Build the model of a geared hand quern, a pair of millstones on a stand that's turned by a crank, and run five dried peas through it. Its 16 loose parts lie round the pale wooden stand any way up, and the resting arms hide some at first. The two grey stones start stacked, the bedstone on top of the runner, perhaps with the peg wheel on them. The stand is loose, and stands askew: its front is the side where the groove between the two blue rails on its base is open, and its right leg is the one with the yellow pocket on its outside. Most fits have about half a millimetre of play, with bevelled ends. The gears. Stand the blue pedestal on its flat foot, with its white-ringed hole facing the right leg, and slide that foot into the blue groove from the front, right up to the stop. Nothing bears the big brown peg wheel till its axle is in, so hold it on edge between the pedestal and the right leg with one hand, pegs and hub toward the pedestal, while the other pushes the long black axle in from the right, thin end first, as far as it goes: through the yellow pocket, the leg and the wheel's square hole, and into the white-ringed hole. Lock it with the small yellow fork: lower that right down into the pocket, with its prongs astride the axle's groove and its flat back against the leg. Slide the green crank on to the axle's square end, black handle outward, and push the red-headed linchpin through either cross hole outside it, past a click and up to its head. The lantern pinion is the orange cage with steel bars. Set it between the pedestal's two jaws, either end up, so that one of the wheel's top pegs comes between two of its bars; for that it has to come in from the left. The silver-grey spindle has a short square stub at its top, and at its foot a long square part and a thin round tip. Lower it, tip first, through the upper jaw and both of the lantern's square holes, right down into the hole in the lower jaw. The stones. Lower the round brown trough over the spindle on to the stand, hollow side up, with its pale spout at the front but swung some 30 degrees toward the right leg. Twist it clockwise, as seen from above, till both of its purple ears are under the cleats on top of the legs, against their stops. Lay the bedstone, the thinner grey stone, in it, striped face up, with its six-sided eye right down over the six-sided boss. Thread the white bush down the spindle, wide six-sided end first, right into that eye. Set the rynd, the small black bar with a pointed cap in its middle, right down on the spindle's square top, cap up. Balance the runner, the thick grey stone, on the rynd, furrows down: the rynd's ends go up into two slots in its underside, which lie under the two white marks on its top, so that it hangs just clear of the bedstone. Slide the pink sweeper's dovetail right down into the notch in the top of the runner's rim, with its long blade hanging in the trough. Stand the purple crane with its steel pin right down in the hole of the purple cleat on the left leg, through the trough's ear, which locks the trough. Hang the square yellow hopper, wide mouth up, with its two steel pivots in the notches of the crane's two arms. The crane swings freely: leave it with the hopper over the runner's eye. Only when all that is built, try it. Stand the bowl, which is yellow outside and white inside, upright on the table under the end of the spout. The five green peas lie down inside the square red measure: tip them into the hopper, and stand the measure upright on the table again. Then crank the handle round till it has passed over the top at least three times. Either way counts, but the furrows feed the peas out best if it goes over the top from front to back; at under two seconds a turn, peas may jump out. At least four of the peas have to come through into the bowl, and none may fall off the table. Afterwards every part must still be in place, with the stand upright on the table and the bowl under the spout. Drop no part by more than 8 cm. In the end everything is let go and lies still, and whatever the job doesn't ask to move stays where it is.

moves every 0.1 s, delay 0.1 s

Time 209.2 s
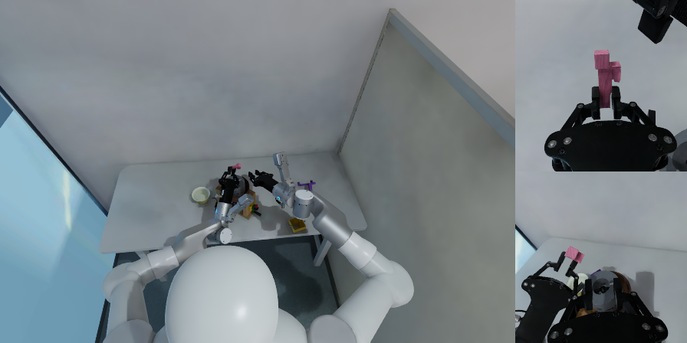C551 R495705414438532572577543547025e593705316 L478708422516456589565572524013e401725318

R486479499480509518500e482508515
R487478500481509518500e480508516
R489484499486506514500
R494490500492504508500
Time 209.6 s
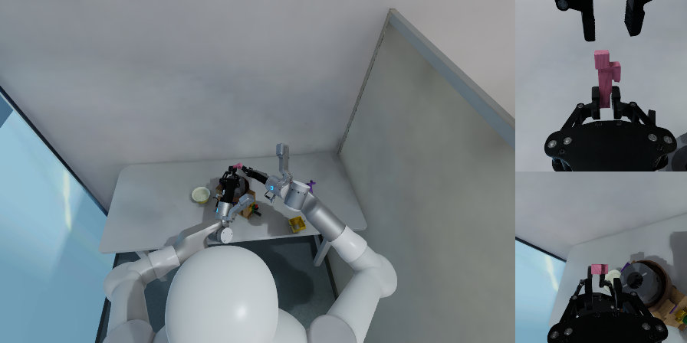C551 R490699413439536570569567526025e588706320 L478708422516456588565572524013e401725318

R497495500496502504500
R498497500
hold
hold
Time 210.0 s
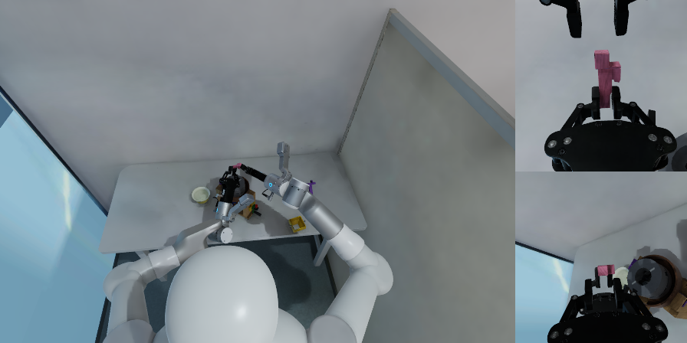C551 R490698413439537570567570522025e586707322 L478708422516456588565572524013e401725318

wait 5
R499501503
R497503506
R494504508
R493506507
R494505506e490509504
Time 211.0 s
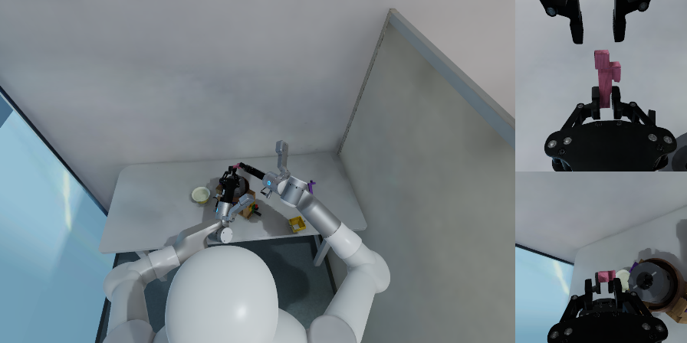C551 R488698417439536570567570522025e583708323 L478708422516456588565572524013e401725318

R496504504e491510503
R496505503
R497505505
R496505505
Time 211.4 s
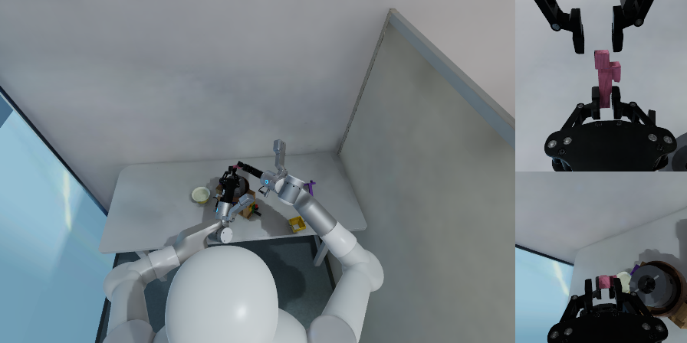C551 R487699419439536570567571522025e581709324 L478708422516456588565572524013e401725318

R496504503
R497503501
R497503501
R498503501501500500475
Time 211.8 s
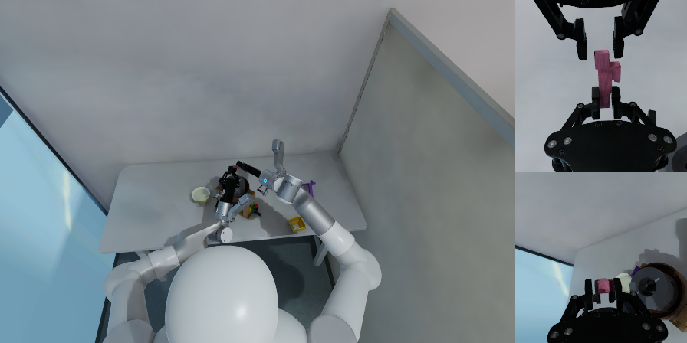C551 R486700420439536570567571522025e580709325 L478708422516456588565572524013e401725318

R498502500500500500475e497505500
R498502499500500500486
R498502498500499500488
R499502498500499500488
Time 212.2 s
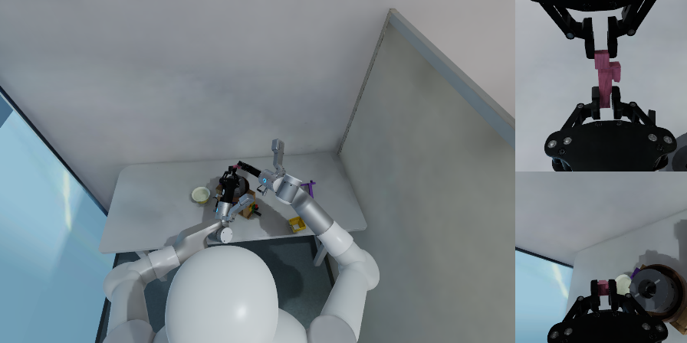C551 R486700420439536571567571522013e579710325 L477708422516456588565572524013e401725318

R499502498500499500488
R498501498
R498501498
R499501499
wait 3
L500500500500500500514
L500500500500500500508
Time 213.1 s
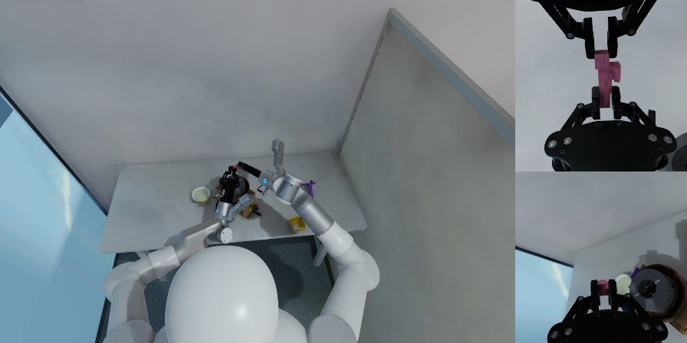C551 R485701420439536570567571523013e579711325 L478708422516456588565572524017e401725318

L500499500500500500505
R502499502
R502499502
R501499501
L500502497
L500503494
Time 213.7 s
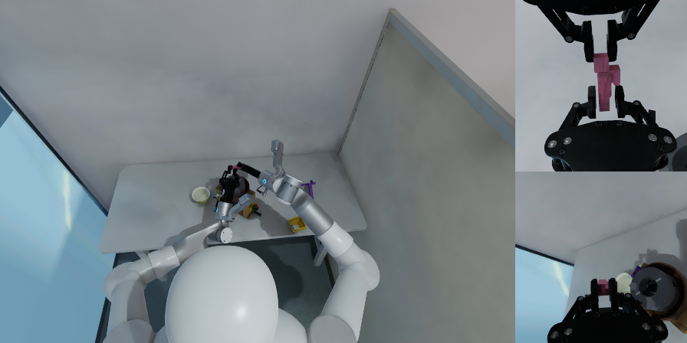C551 R485701420438536570567571523013e579711325 L478708422516456588565572524020e400725317

L495508486499501502500
L491512479499502503500
R499503499500497497490 L478517474498506507500
R497505497500494494490 L469520470497510511500
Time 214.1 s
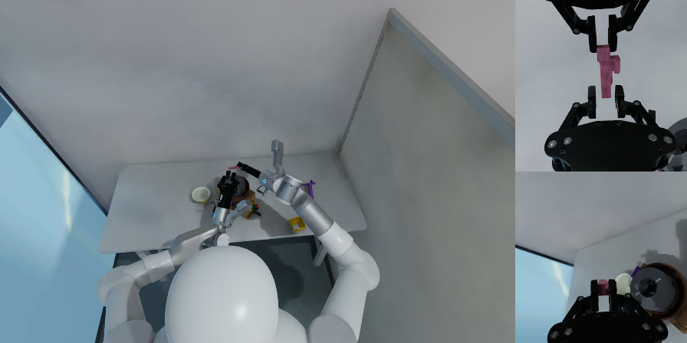C551 R485702419438538568568569525013e579709326 L473712412526460588562577517020e388721309

R495509495501489488490 L456520470495514515500
R492513493501485484490 L450520469494517517500
R490515494502482482490 L444518471496516519500
R489516495502480481490 L444519471495516519500
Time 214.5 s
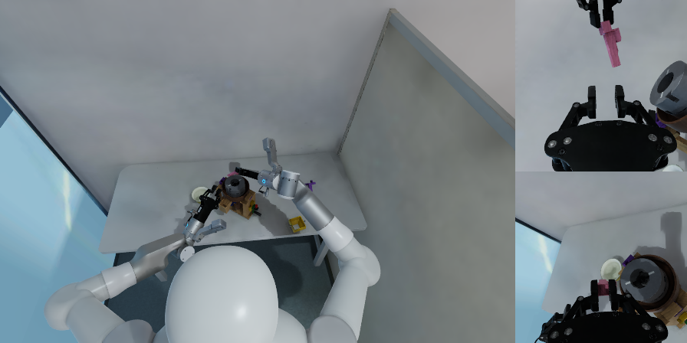C551 R481708416433551554574550544013e576703329 L456721398556477579543590496020e368708292

R488517498502480480490 L447517473495514517500
R487517499503479480490 L450515475496513516500
R488517499503480481490 L463512482497510512500
R490518500503483482490 L473508490498505508500
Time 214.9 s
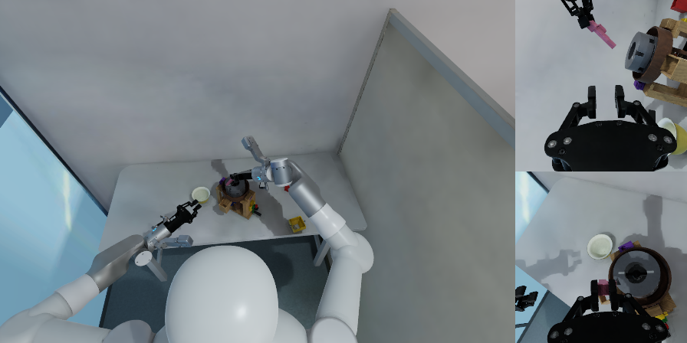C551 R476716415437568538568526568013e567692334 L440726388573494568523596484020e360698279

R490518500503484482490e478459509 L488504495499502504500
R490519500503484482490e475455507 L494502500
R494519503504485480490
R493522501504486480490
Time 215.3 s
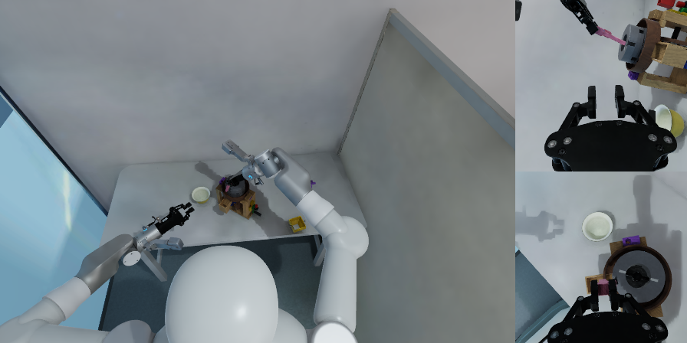C551 R471725414449581527554505584013e557680336 L438727387573496568521596483020e359697276

R495517500503490486490
R497511500502494490490
R500505502501498495490
hold
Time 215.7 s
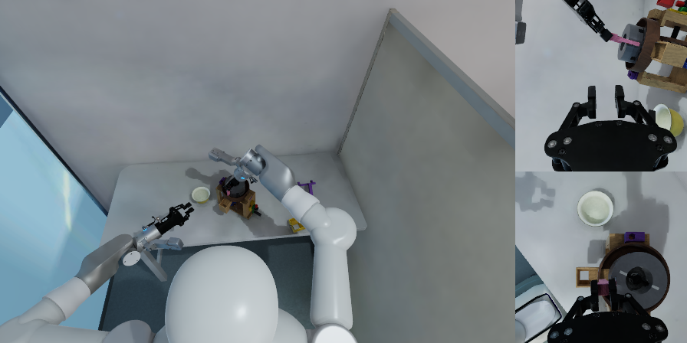C551 R469729414457586526547497588013e549675337 L438727387573496568520596483020e359697276

R502499501e499495499
Re499495499
R502499502
hold
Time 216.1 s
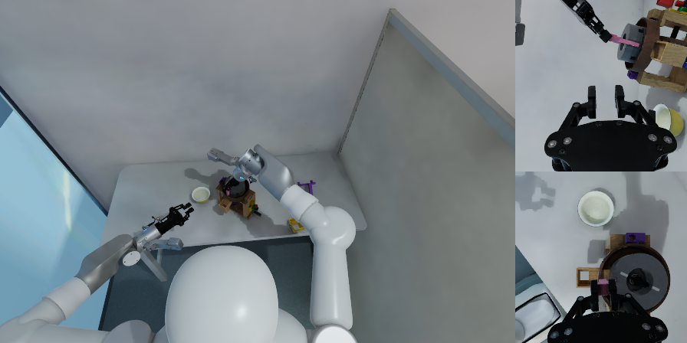C551 R470729415457586526547496588013e548674337 L438727387574496568520596483020e359697276

hold
hold
hold
hold
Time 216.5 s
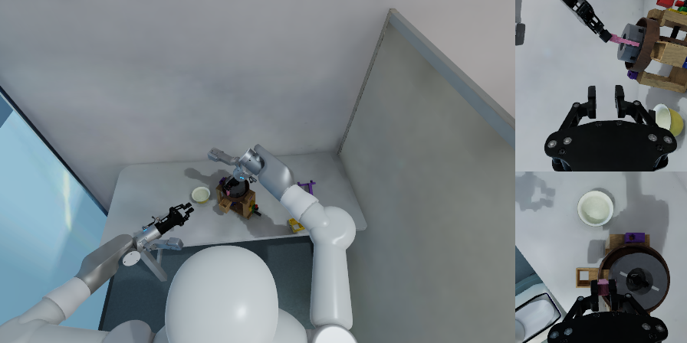C551 R470729414457586526547497588012e548674337 L438727387574496568520596483020e359697276

hold
hold
R501501501
R501501502500500499490
R501504502500501498490
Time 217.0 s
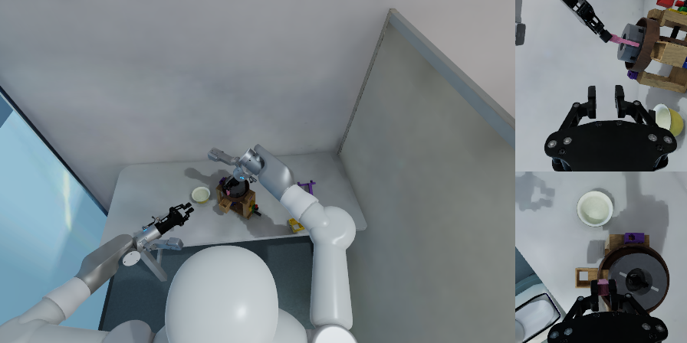C551 R470729415457587526547497588012e548674337 L438727387574496568520596483020e359697276

R501506502
R502508501
R501510500
R501510500499500500490
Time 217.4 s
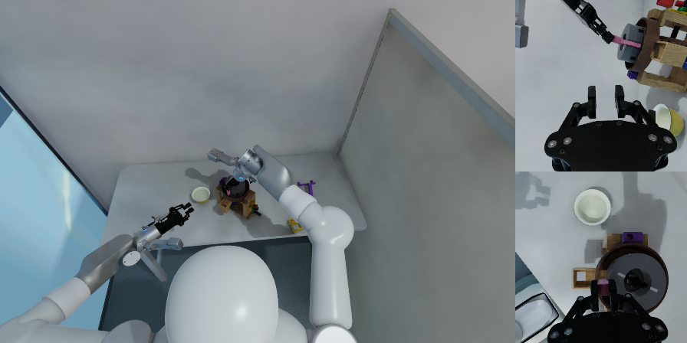C551 R470731416458587527548496588012e547674337 L438727387574496568520596483020e359697276

R501510500498500501490e497498500
R501507500e497496499
R503506501499500499490
R501507500
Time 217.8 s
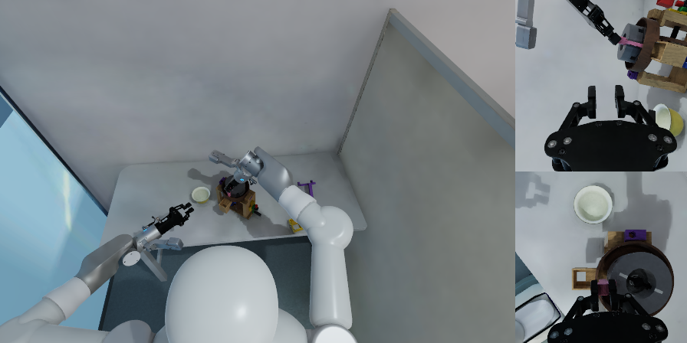C551 R470734416458587525548498588012e547674337 L438727387574496568520596483020e359697276

R501505500
R501505500
R500504500
R501504500
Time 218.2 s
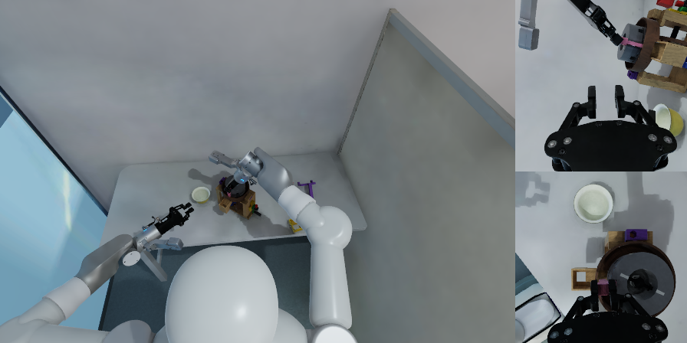C551 R470735416458587525548498588012e546675337 L438727387574496568520596483020e359697276

R501503500
R501502500
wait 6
R500500500500500501514
R500500500500500501508
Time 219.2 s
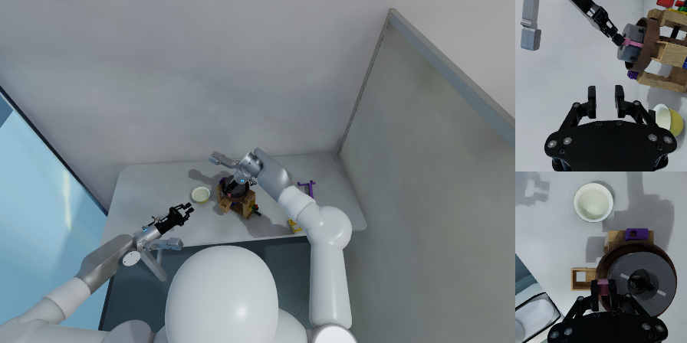C551 R470736416457587525548498588014e546675337 L438727387574496568520596483020e359697276

R500500500499500500505
R498499499
hold
hold
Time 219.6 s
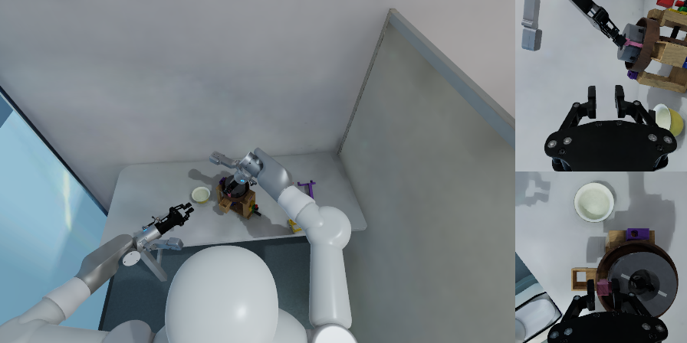C551 R470736416457587524548499588020e546675337 L438727387574496568520596483020e359697276

R502497499
R503494498501501501500
R512491498502502502500
R518489496502503503500
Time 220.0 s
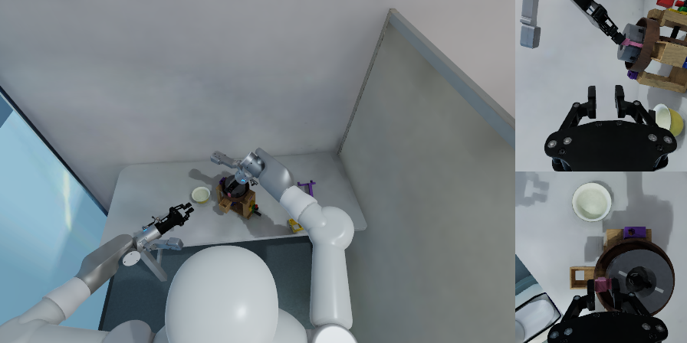C551 R474734415457586527550498587020e555676336 L438727387574496568520596483020e359697276

R533499499506507504500
R543510501508509506500
R551523501509511508500
R552526502510512509500
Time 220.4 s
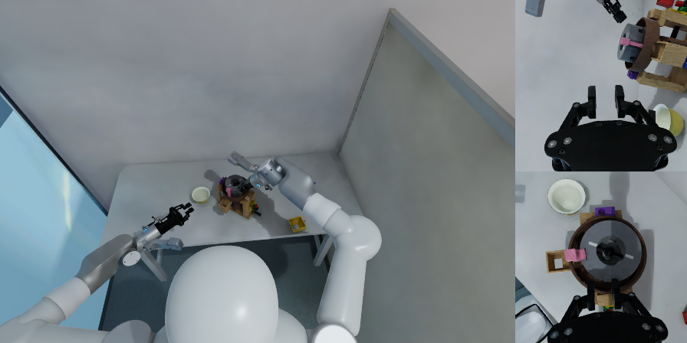C551 R493738418455577546563491577020e575682329 L438727387574496568520596483020e359697276

R554529501510512509509e552529470
R555529502510512508509
R555530502510512508507
R556531502510513508500
